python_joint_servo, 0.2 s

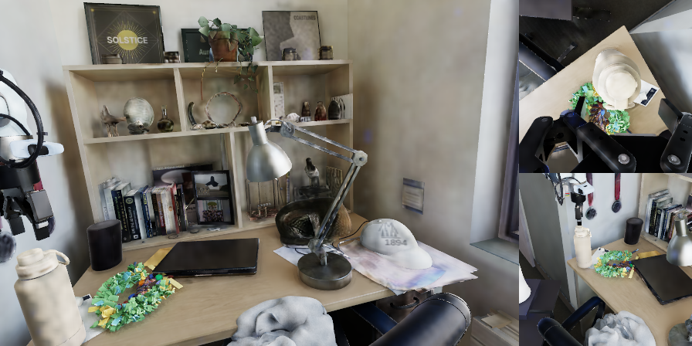R joints 9 -27 32 -142 15 119 27, 307 285 288, 0 0 -100, -4 100 0, 88. Camera 59 -393 489, 89 42 -19, 42 -91 -7
arm.servo_j([0.149, -0.465, 0.564, -2.487, 0.256, 2.084, 0.465])
arm.gripper.move(0.088)

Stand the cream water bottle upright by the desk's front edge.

arm.servo_j([0.145, -0.422, 0.587, -2.518, 0.252, 2.154, 0.478])
arm.gripper.move(0.087)
